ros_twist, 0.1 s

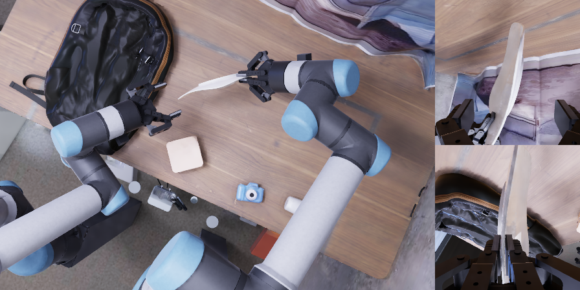R 657 -89 261, -12 70 -70, -81 -48 -34, 4. L 527 66 248, 68 -53 -50, 60 80 -3, 74. Camera 419 -118 1252, 5 2 -100, 40 -92 0

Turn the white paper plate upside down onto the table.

right_twist: {linear: {x: 0.004, y: -0.002, z: -0.052}, angular: {x: 0.25, y: -0.37, z: 0.24}}
right_gripper: {position: 0.000}
left_twist: {linear: {x: -0.011, y: 0.008, z: 0.031}, angular: {x: 0.00, y: 0.00, z: 0.00}}
left_gripper: {position: 0.085}
